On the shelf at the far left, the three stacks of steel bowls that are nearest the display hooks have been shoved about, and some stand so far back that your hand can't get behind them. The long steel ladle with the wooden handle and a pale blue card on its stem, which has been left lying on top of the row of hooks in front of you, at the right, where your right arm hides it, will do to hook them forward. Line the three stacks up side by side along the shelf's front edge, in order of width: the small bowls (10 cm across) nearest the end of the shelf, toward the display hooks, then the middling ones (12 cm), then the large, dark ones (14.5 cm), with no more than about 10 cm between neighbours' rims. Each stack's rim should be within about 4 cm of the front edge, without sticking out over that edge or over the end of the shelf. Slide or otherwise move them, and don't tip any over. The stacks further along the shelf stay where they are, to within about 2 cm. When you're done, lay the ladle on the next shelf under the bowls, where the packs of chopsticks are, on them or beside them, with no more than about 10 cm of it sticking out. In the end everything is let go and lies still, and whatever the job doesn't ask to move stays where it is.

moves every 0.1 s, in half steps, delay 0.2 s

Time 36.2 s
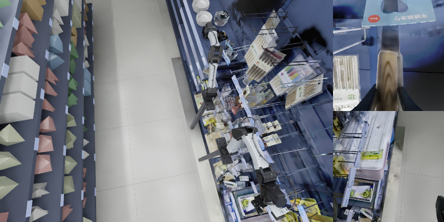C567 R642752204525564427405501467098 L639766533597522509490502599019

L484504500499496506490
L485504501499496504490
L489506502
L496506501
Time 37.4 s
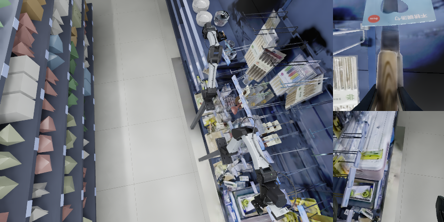C567 R642752204525564427405501467098 L637767534597523511488503599019

L500496498
L502496498
L502496498
L500496498
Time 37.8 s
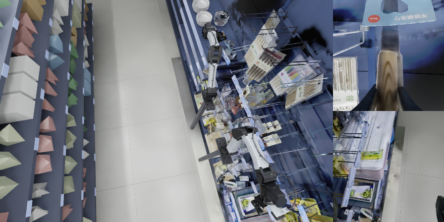C567 R642752204525564427405501467098 L636767534597523511488503599019

L500494498
L502494498
L472494496506494501490
L442496495514486503490
L433496495514484503490
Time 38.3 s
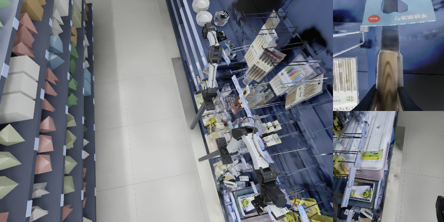C567 R642752204525564427405501467098 L636768533597523511488502599019

L416498510520480502490
L412500525524480503490
L429500525524484503490
L428500537528484504490
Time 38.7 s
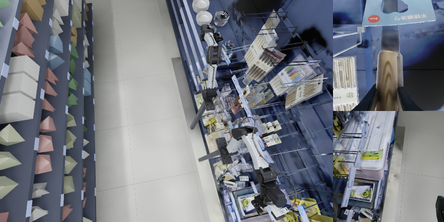C567 R642752204525564427405501467098 L626768532595524520480500598019

L426502547531486507490
L443502543527488506490
L447504545527490506490
L450508550527492506490
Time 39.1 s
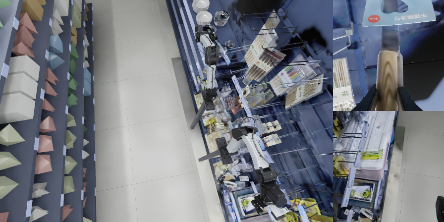C567 R642752204525564427405501467098 L614768536592523531470490595019

L451512553528494504490
L448518556530494505490
L449522554532496505490
L451520553531496507490
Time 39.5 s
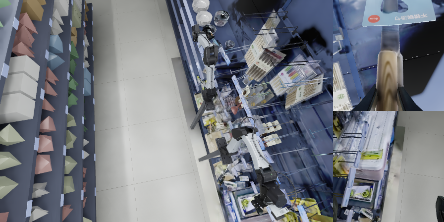C567 R642752204525564427405501467098 L608768541590522538466480592019

L463516545529498507490
L471512539527498506490
L478510532525500506490
L483512529521500507490
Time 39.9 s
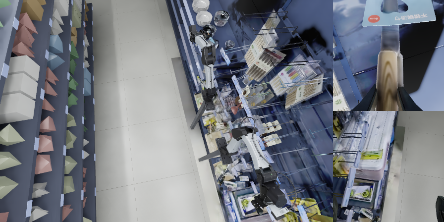C567 R642752204525564427405501467098 L602770545588521542464473589019

L484516527519500506490
L484516527517500506490
L486514526517500506490
L490512524517502506490
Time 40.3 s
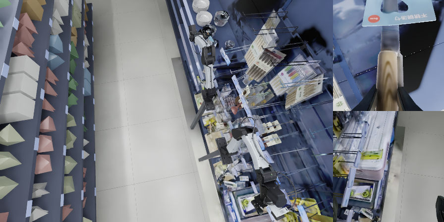C567 R642752204525564427405501467098 L602770546588521544464469588019

L502500517518504504490
L514488509516506502490
L520462502520508502490
L526436494524508503490
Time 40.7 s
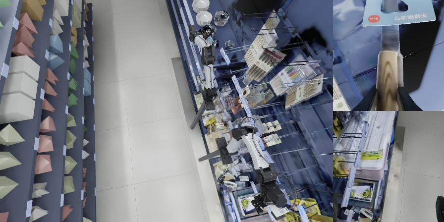C567 R642752204525564427405501467098 L602770547587521544464468587019

L526406485528508504490
L530380476532508505490
L556388486538516506490
L580414498538522506490
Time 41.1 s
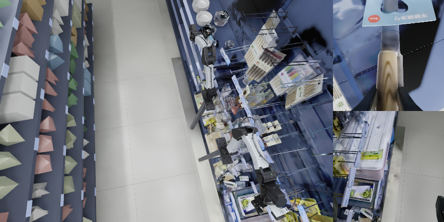C567 R642752204525564427405501467098 L602766546587521545464465586019

L584446509534524506490
L590474518532524503490
L586492530534522504490
L586506538536522502490
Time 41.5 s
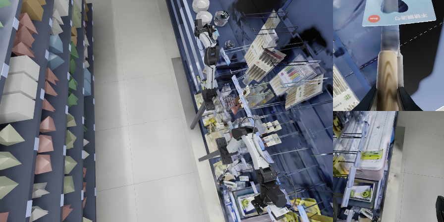C567 R642752204525564427405501467098 L612754544590518540472454584019

L584522546534520504490
L586532546532520503490
L586532546532518503490
L584534544534516504490
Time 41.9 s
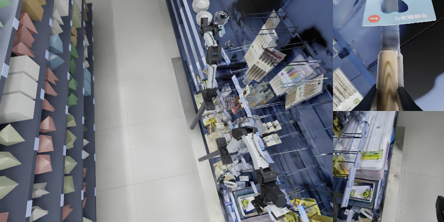C567 R642752204525564427405501467098 L627756548593516533481444581019

L583534543534514504490
L581536543534512504490
L573544541534510504490
L563548537533510501490
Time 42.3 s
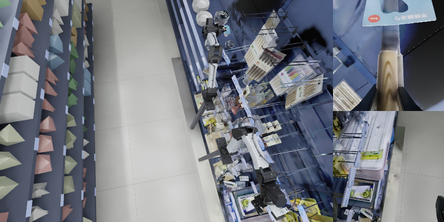C567 R642752204525564427405501467098 L639762552595515527488437577019

L550546534531510501490
L542538532529508500490
L533526528529506500490
L526520522529506498490
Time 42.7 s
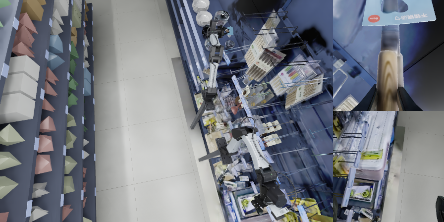C567 R642752204525564427405501467098 L647770555596515524491434575019

L520516519529508498490
L518518518527508498490
L519522515523508499490
L522522513523510499490
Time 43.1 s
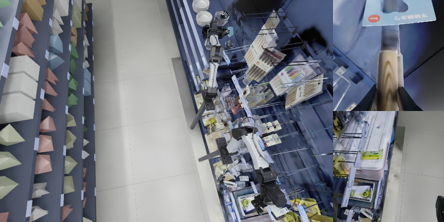C567 R642752204525564427405501468098 L648773557596514524492431572019

L522520511523510497490
L523518509523512497490
L521514505521510497490
L520510504519510498490
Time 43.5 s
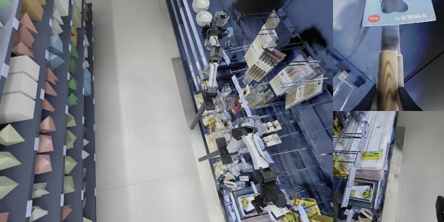C567 R642752204525564427405501468098 L649776559596514524492430571019

L518504502521510499490
L518504502519510498490
L516506502519510498490
L516506502517510498490
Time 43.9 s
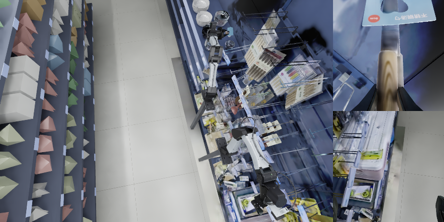C567 R642752204525564427405501468098 L649777559596513524492429570019

L515506499515510497490
L511500498513506499490
L507494497509504498490
L500488500508502500490
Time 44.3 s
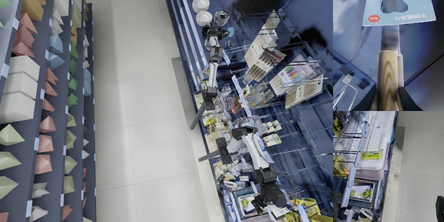C567 R642752204525564427405501468098 L651779559597512521494426567019

L498492502
L498496502
hold
L498506502
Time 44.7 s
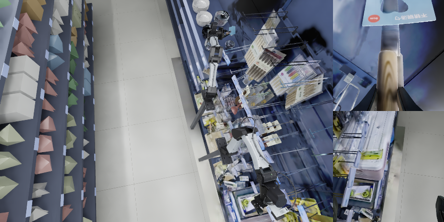C567 R642752204525564427405501468098 L652777559597510520495423563019

L498506500
L498506500
L500506500
L500506500
L500504500
hold
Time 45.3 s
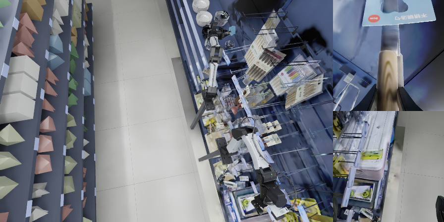C567 R642752204525564427405501468098 L652777559597510520495423564019

hold
hold
hold
hold
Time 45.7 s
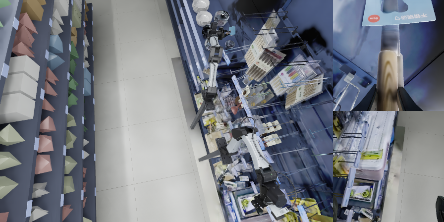C567 R642752204525564427405501468098 L652778559597511520495424564019

L497530505496500501490
L493560511492502500490
L493566511490502500490
L497556505487502501490
L496532499486502499490
L495500497492502498490
L495486497494502499490
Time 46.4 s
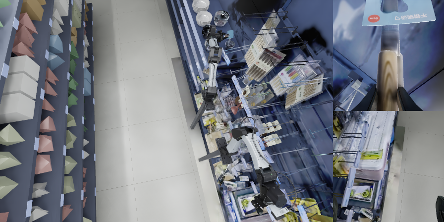C567 R642752204525564427405501468098 L652789560597513519496429570019

L493482494492502498490
L491478494490502498490
L488476489488504497490
L487468487486504497490
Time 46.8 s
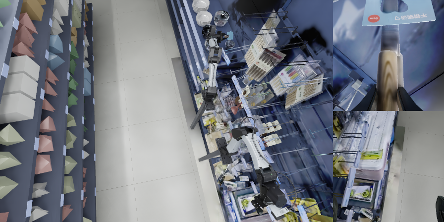C567 R642752204525564427405501468098 L652789559597514518496431573019

L485464486487504495490
L485462484485504495490
L484456480479504495490
L485448476475504494490
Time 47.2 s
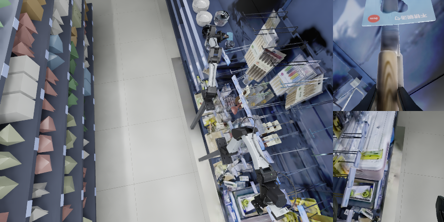C567 R642752204525564427405501468098 L651789559597515518496435576019

L488440473475504494490
L489438469473504494490
L489430467471504493490
L489422465471504493490
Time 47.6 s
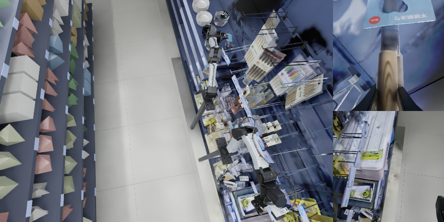C567 R642752204525564427405501468098 L650789557597518516496443582019

L490424463469502493490
L490424463469502493490
L490426463471502493490
L490428461471502493490
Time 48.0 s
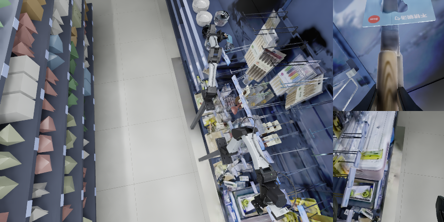C567 R642752204525564427405501468098 L650785555597519515496452588019

L490430461473502494490
L488430460470502495490
L488432462473502494490
L488434462475502494490
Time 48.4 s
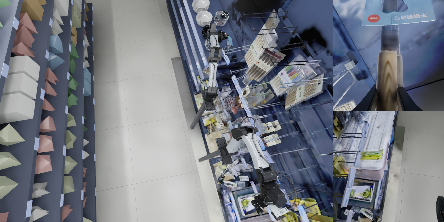C567 R642752204525564427405501468098 L650783552597521513496461592019

L489448469479502493490
L490448473483502494490
L491446477489502493490
L490448479491502494490
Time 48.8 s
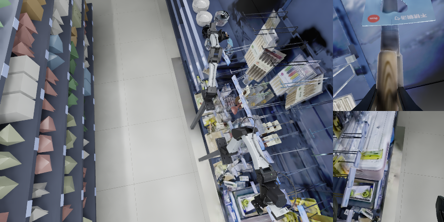C567 R642752204525564427405501468098 L649781550597522511497468595019

L492454482493502494490
L491454484494502492490
L491456486495500493490
L494458488497502493490
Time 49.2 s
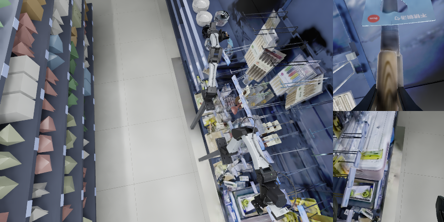C567 R642752204525564427405501468098 L649780549597523510497471596019

L498468489499502494490
L501484494
L504504499
L503514503
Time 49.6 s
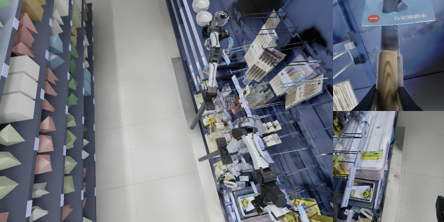C567 R642752204525564427405501468098 L648773547597520510496471596019

L503518505
L503516505
L501512504
L502508502
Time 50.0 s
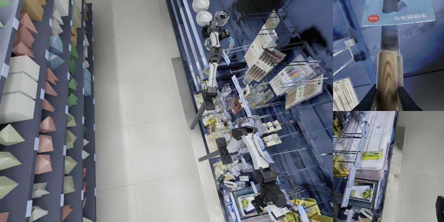C567 R642752204525564427405501468098 L648773547598519509496472596019

L502508502
L502508502
L502508502
L502508502
L529512490503506503490
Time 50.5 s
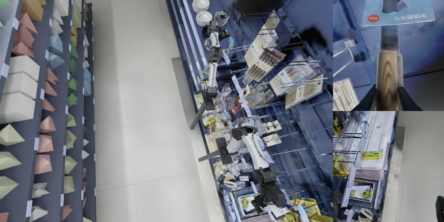C567 R642752204525564427405501468098 L648773547598519509496471596019

L557516476510512502490
L557516474512512503490
L553508463503510503490
L535482461502508502490
L512462464500502502490
L495454466495498503490
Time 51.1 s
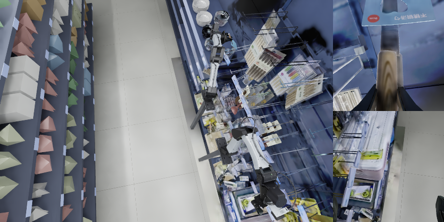C567 R642752204525564427405501468098 L657780542598520502503474597019

L491466465489498504490
L493474466485498503490
L489484469481496504490
L482488469478496505490
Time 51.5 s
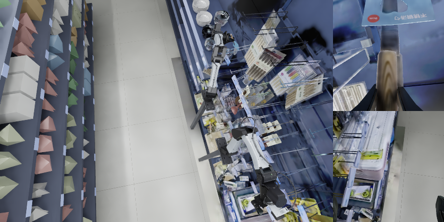C567 R642752204525564427405501468098 L658775536598520500504477597019

L472484479481492504490
L460482487485490503490
L448482494489488504490
L442480501491486502490
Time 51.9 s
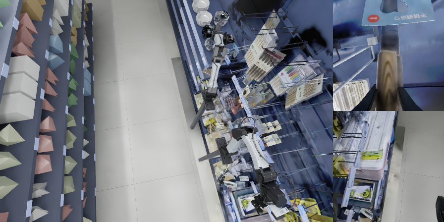C567 R642752204525564427405501468098 L657776533598521499504485599019

L428484502491482502490
L416484502491480502490
L409484504491480502490
L401482502489478504490
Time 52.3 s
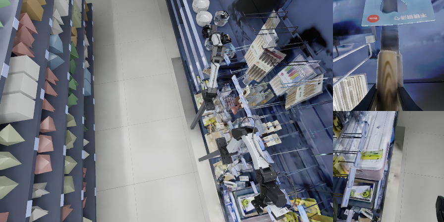C567 R642752204525564427405501468098 L649775533598521505498489599019

L399484494485476503490
L403484484481476502490
L405484477477476501490
L405486475475476501490
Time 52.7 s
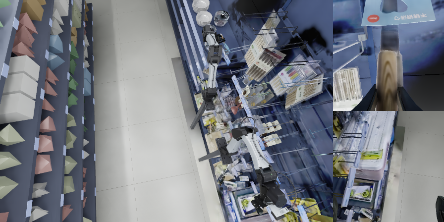C567 R642752204525564427405501468098 L632774534596522516485494599019

L414492472474478498490
L432494474476482499490
L450496476478486499490
L481492477485492501490
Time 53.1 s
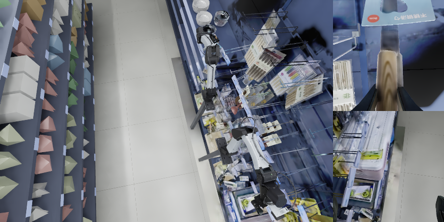C567 R642752204525564427405501468098 L618773533594523525474502596019

L499488477489498502490
L520468476498504502490
L536452477505508503490
L536418469511506505490
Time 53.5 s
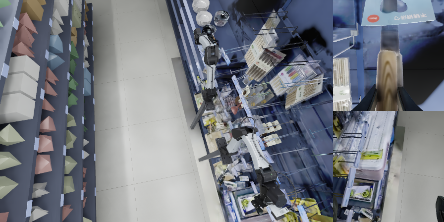C567 R642752204525564427405501468098 L616773531594523527472504596019

L533384462518504504490
L521382462518502504490
L512398466514500503490
L507442479
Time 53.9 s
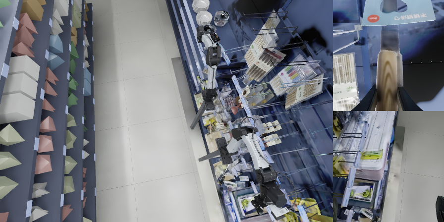C567 R642752204525564427405501468098 L621763528594523525475496597019

L505478489
L502494492492500498490
L502496492492500498490
L501494494492500498490
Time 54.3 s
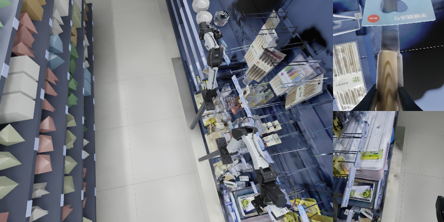C567 R642752204525564427405501468098 L622753525594522527475489596019

L501494494494500499490
L501494496
L500496498
hold
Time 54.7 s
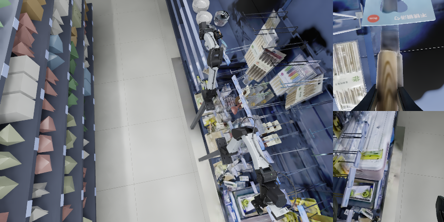C567 R642752204525564427405501468098 L622753525594522526475491596019

hold
hold
hold
hold
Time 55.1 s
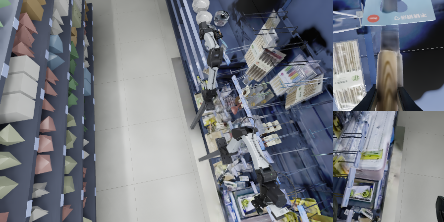C567 R642752204525564427405501468098 L622753525594522526475492596019

L490494498507498504490
L480488496517496508490
L467482493532494513490
L451476491545492520490
L439480490552490524490
L435488496555490529490
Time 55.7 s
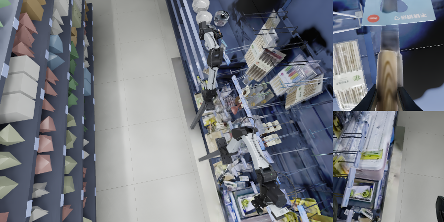C567 R642752204525564427405501468098 L619751524593523529474484595019

L435506498554490533490
L436518504554490535490
L435536508553492539490
L434546512554492541490
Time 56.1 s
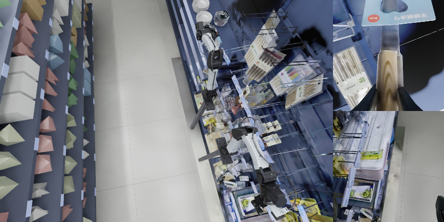C567 R642752204525564427405501468098 L611748523589525538472463589019

L437560517552494542490
L440568519548496544490
L446574523546498543490
L449582525542500542490
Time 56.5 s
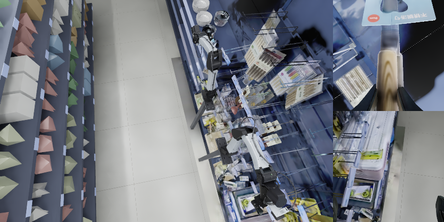C567 R642752204525564427405501468098 L602757523583530547477442578019

L451590526538500539490
L452598530533500536490
L452608532531500536490
L453614535527502535490
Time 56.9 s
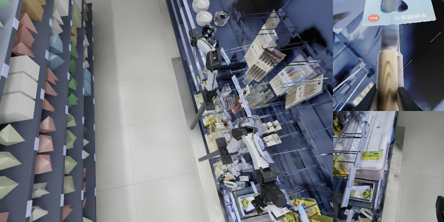C567 R642752204525564427405501468098 L596766525579534552486429569019

L456620531525502534490
L458616532527504535490
L461614528527504535490
L461614528527504535490
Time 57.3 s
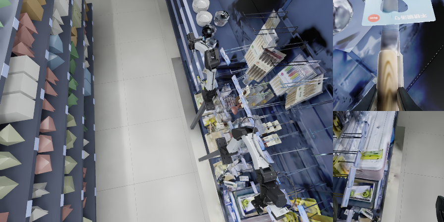C567 R642752204525564427405501468098 L592781528575539553495423563019

L461614526527504535490
L461612526527504535490
L461614526527504535490
L460616524527504535490
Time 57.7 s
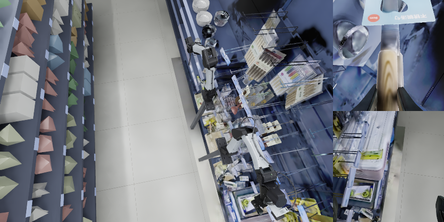C567 R642752204525564427405501468098 L589795530573542554505418557019

L462614522525504534490
L463614520525504536490
L465614521527504537490
L465612519527504537490
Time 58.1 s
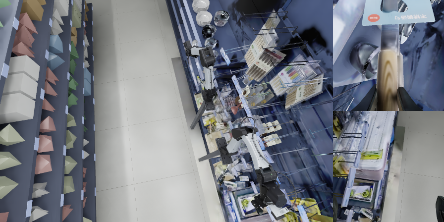C567 R642752204525564427405501468098 L586809532569546555515416552019

L465614519527504537490
L467616519527506537490
L467612517527506537490
L470612516528506539490
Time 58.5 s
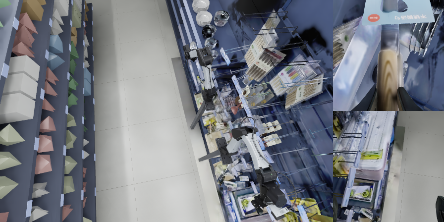C567 R642752204525564427405501468098 L584823534565549557525414545019

L472610516528506539490
L474608517530506540490
L480610516530508540490
L484612517530510542490
